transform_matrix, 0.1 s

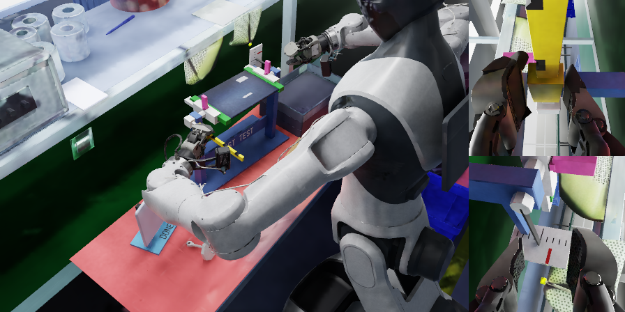R 460 -198 334, 45 86 -25, 11 23 97, 36. L 413 242 300, 34 -94 1, 0 -1 -100, 27. Camera -311 890 1140, 49 -52 -69, -73 -69 0
right matrix: -0.888 0.113 0.447 0.460 0.461 0.227 0.858 -0.198 -0.004 0.967 -0.254 0.334; gripper: 0.036
left matrix: -0.942 -0.004 0.335 0.413 -0.335 -0.007 -0.942 0.242 0.006 -1.000 0.005 0.300; gripper: 0.027

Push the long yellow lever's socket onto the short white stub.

right matrix: -0.887 0.113 0.448 0.460 0.461 0.227 0.858 -0.198 -0.005 0.967 -0.253 0.334
left matrix: -0.942 -0.002 0.335 0.420 -0.335 -0.004 -0.942 0.242 0.003 -1.000 0.003 0.300; gripper: 0.010
